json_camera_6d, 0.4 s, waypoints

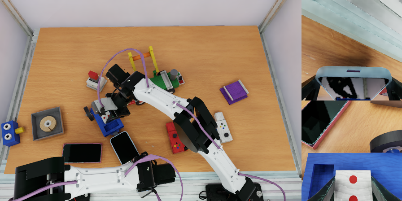R -173 65 851, -61 60 51, -50 -80 34, 36. L -63 236 795, -19 7 98, -86 47 -19, 75. Camera 863, 1 -40 -92
{"right": {"position": [-0.173, 0.065, 0.851], "rotation": [-0.611, 0.041, -0.791, -0.499, -0.795, 0.344], "gripper": 0.036}, "left": {"position": [-0.063, 0.236, 0.795], "rotation": [0.472, 0.881, 0.028, -0.862, 0.468, -0.195], "gripper": 0.075}}

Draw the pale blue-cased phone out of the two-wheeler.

{"right": {"position": [-0.177, 0.072, 0.850], "rotation": [-0.575, 0.036, -0.818, -0.535, -0.772, 0.342], "gripper": 0.025}, "left": {"position": [-0.057, 0.244, 0.788], "rotation": [0.487, 0.871, 0.061, -0.848, 0.488, -0.206], "gripper": 0.065}}
